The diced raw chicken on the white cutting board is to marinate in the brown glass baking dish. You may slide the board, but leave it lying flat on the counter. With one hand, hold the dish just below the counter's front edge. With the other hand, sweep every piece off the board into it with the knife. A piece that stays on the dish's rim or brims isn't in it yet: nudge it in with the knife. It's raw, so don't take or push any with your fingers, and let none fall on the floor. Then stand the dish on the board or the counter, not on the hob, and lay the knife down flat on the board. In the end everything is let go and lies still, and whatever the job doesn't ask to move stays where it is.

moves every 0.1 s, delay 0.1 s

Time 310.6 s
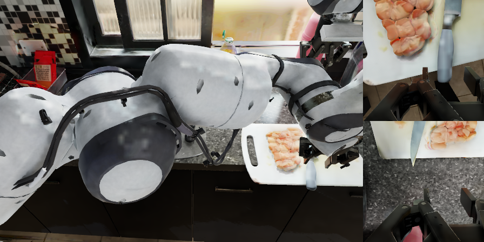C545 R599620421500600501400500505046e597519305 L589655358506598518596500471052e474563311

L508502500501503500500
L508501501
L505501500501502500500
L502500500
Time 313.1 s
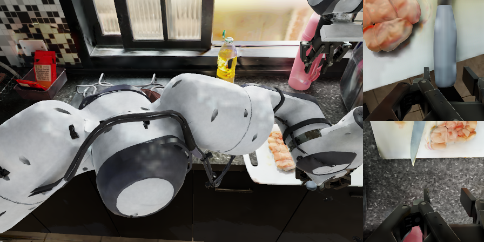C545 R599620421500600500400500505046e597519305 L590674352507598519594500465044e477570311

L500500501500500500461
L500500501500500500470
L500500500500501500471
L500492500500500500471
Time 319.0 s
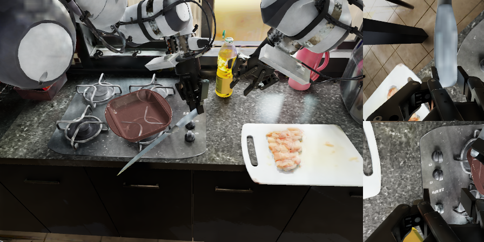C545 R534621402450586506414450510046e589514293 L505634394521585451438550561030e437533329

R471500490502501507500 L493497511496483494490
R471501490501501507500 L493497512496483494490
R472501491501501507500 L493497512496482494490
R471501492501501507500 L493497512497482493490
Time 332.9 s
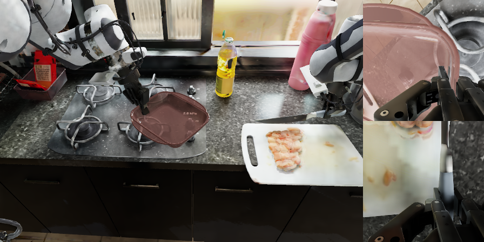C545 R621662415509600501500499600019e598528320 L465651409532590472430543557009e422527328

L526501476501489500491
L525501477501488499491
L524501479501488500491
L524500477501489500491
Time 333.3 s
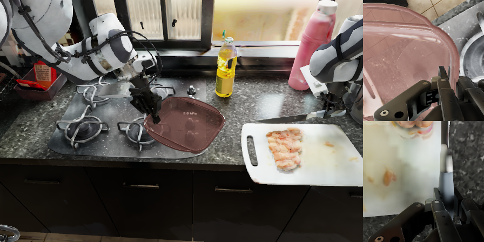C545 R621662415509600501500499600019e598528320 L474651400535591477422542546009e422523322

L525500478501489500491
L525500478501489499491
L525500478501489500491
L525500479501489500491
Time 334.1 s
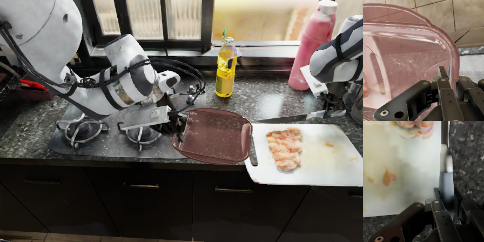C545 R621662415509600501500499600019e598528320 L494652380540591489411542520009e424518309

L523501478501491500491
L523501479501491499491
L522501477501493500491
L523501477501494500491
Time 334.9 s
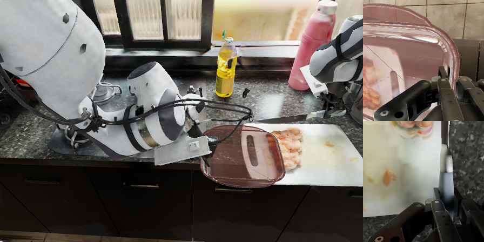C545 R621662415509600501500499600019e598528320 L512655358541591495409541504009e428517302

L521505477
L521505477
L520504476
L521504476
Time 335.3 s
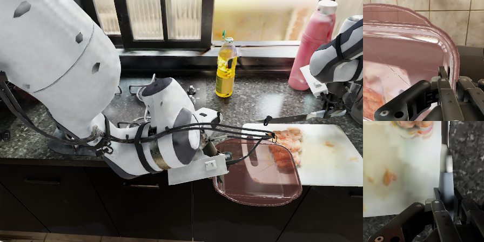C545 R621662415509600501500499600019e598528320 L520657346541591495409541504009e432518301

L521505477
L521505477
L521505477
L521504476
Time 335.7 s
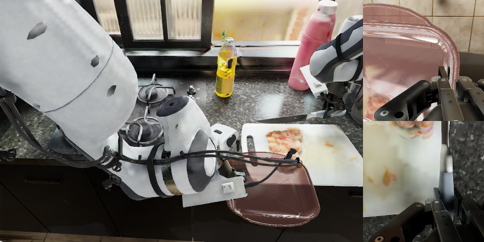C545 R621662415509600501500499600019e598528320 L528659334540591495409541504009e436520299

L522505476
L522507477
L522513481
L522517485
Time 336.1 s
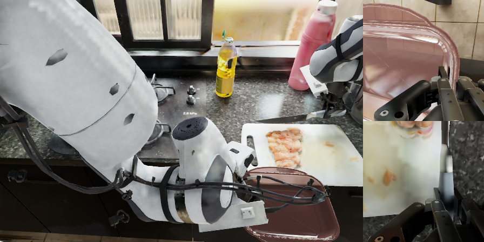C545 R621662415509600501500499600019e598528320 L536662322540591495409541504009e442523298

L521524492
L521527496
L519530501
L517531504
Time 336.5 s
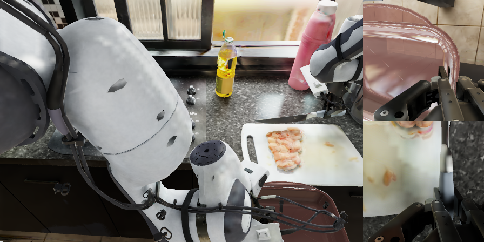C545 R621662415509600501500499600019e598528320 L543673317540591495409540503009e452530302

L516530505
L516530503
L517529506
L517528510
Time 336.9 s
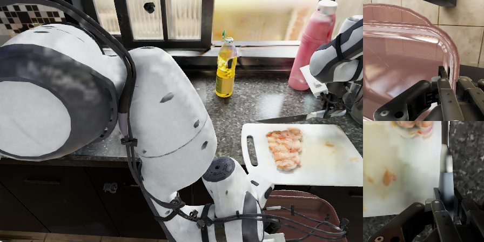C545 R621662415509600501500499600019e598528320 L549686317540591495409541503009e461542310

R500507500500502500490 L516516524
R500514500500504500490 L513505532
R501513500 L508497524
R500507501 L506497517
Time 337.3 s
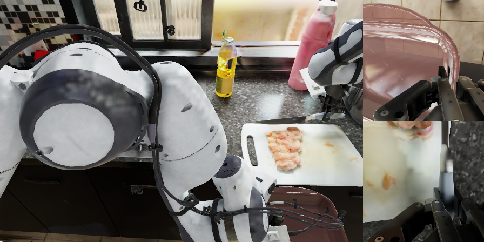C545 R621666414509600500503499600019e598529321 L554692326541591495409541503009e465549312

R500502500 L504501516
R500504499 L506500521
R500505499 L506500519
R500503501 L503501510
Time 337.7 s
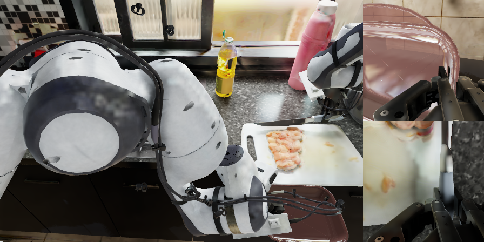C545 R621668414509600500504499600019e598530323 L556691332541591495409541503009e466549312

R500502500 L503501508
R500502500 L503500508
R500503500 L504500511
R500504500 L503501511
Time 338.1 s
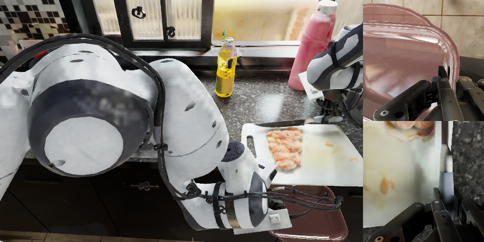C545 R621669414509600500504499600019e598531323 L557691334541591495409541503009e466549312

R500504500 L504501510
R500504500 L504500510
R500502500 L503500508
L501500505
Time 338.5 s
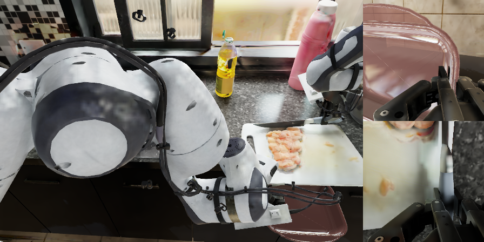C545 R621670414509600500504499600019e598531324 L558691337541591495409541503009e466550312

L500501503
L501500503
L501500503
L501500503
L501500503
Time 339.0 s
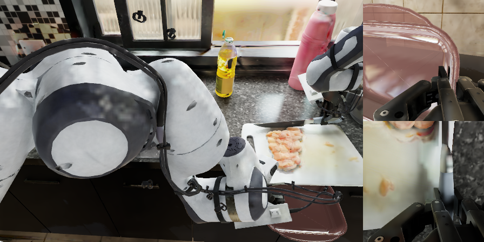C545 R621670414509600500504499600019e598531324 L558691337541591496409541503009e467550312

L500500502
hold
hold
hold
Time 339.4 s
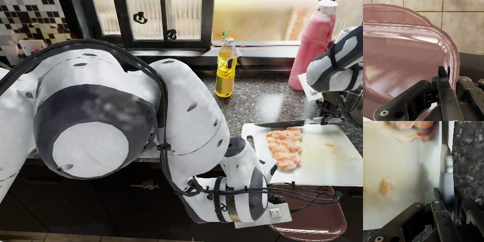C545 R621670414509600500504499600019e598531324 L558691338541591496409541503009e467550312

R500502497 L500500498
R500504493500500502490 L500500496
R499504484 L500500494
R499501478 L499500494
R498498474 L499500495
R499498474 L499499495
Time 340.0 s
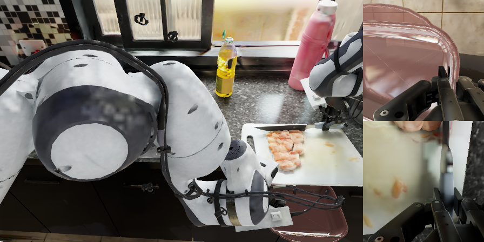C545 R620671408507600500504500600019e598529321 L558692336541591497409541504009e467550311

R500499474 L500499496
R499499475 L499499496
R499499484 L499499498
R500499487500499499490
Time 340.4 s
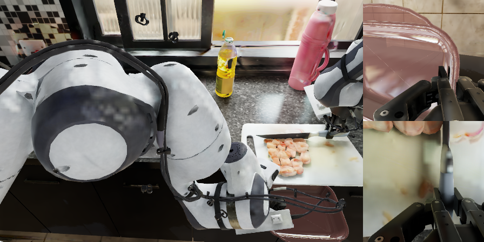C545 R620671398507600500504499600019e598525316 L558692334541591497409541503009e467550311

R500499488
R500499485
R500498487
R500499491
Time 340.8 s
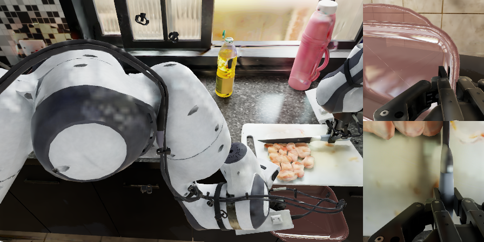C545 R620671394507600500503499600019e598524314 L558692334541591497409541503009e467550311

R500499492
R500499492
R500499491
R500499491
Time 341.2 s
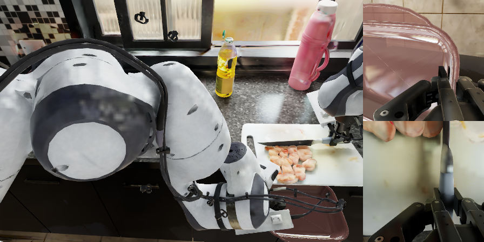C545 R620671391507600500503499600019e598523312 L558692334541591497409541503009e467550311

R500499494
R500499497
hold
hold
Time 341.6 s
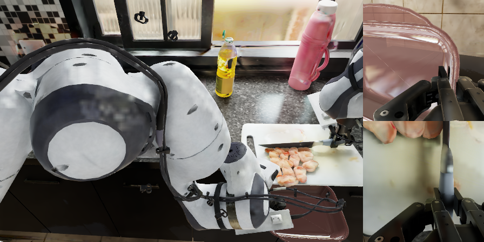C545 R620671389508600500503499600019e598522311 L558692334541591497409541503009e467550311

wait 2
R496499496500499500490 L497500502
R492499494 L494500504
R493499486500498500490 L495500505
R498500481 L498500504
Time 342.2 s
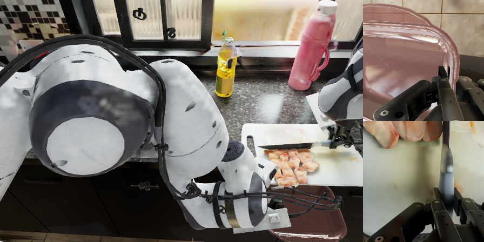C545 R618671387508600500502500600019e598521309 L556692335541591496409541503009e466549312

R502500477 L501500502
R502500478 L502500502
R500500487 L501500502
R500500489500499500490 L501500502
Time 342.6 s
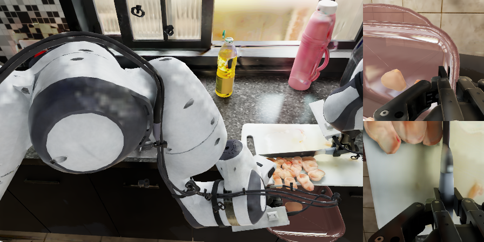C545 R618671379508600500501500600019e598519305 L556691336541591496409541503009e466549313

R500500490 L501501502
R501500487 L501501503
R501499491 L501500503
R500499494 L501500502
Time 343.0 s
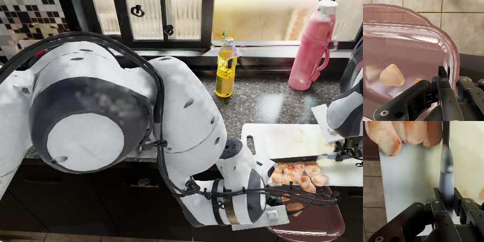C545 R618671375508600500500500600019e598518303 L556691337541591496409541503009e466549313

R500500494500499500490 L501501501
R500500492 L502501502
R501500492 L502501502
R501500493 L501501502
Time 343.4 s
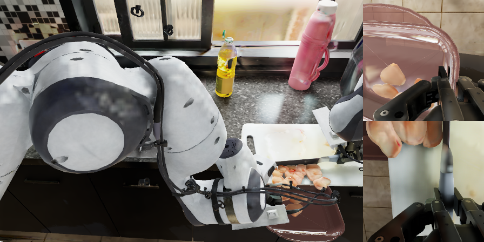C545 R618671372507600500499500600019e599517301 L556691337541591496409541503009e466549313

R501500496
hold
hold
hold
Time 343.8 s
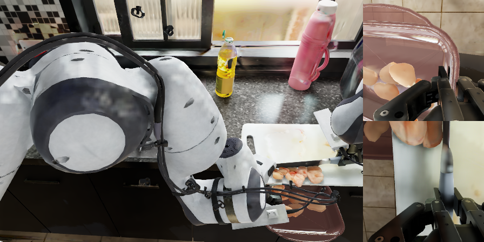C545 R618671371507600500499500600019e599517300 L556692337541591496409541503009e466550313

hold
hold
hold
hold
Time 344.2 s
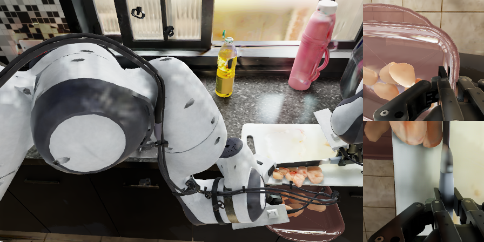C545 R618671371508600500499500600019e599517300 L556692337541591497409541503009e466550313

R500500493
R499500486
R499500480
R499500480
R500500481
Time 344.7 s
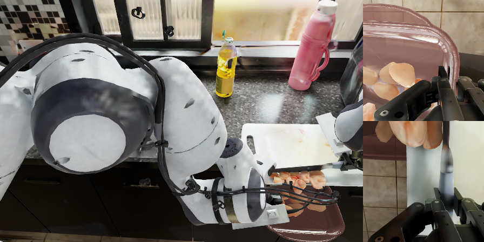C545 R618671365507600500499500600019e599516297 L556692338541591497409541503009e466550313

R500500481501501500490
R500500482501503500490
R500500481500504500490
R500499482500505500490
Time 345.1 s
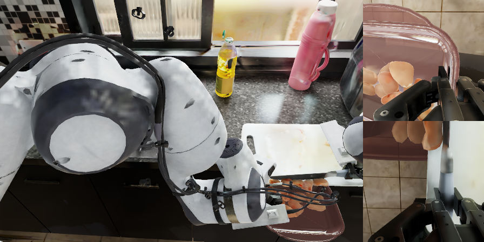C545 R618671358507600501502499600019e600514291 L556692338541591497409541503009e466550313

R501499482500505500490
R502490491500503500490 L500499495
R502483500 L500499491
R502480505500501500490 L500499488
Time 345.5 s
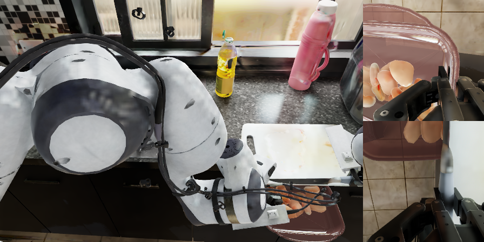C545 R618669353508600501507499600019e601513286 L556692337541591497409541503009e466550313

R501485502 L499499488
R500491502 L498498490
R500492502500501500490 L498498491
R500492502 L499498491
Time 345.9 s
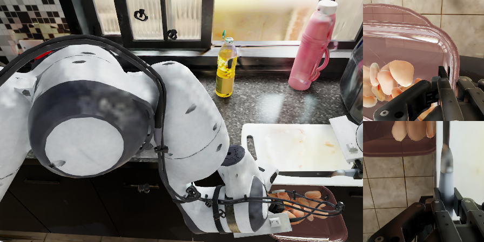C545 R619663354508600501508499600019e601512278 L556692332541591497409541503009e466550311

R500495501 L499498495
R500498500 L499499495
L499499494
L499498491
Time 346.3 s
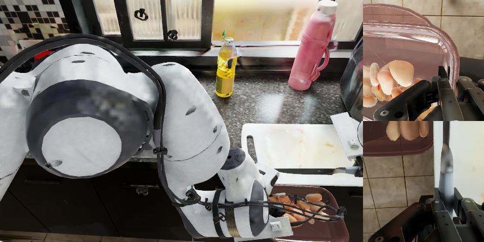C545 R619661354508600501509498600019e601511276 L556692330541591497409541503009e466549311

L499498494
L499498498
hold
hold
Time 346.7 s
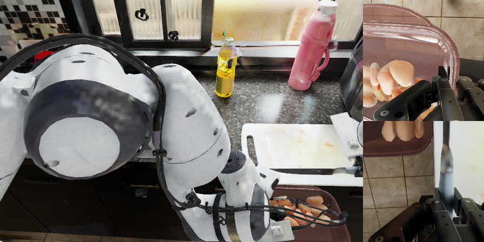C545 R619661354508600501509499600019e601511276 L556692328541591497409541503009e467549311

hold
hold
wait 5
R500500512503500500490 L497500493
R499501523506500500490 L495500486
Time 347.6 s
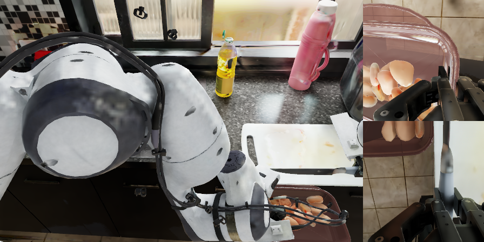C545 R619661355508600501509498600019e601512277 L556691328541591496409541503009e466549311

R499503529507500500490 L494499482
R498503524506500500490 L495499485
R498501521506500500490 L496499489
R499500511503500501490 L497500495
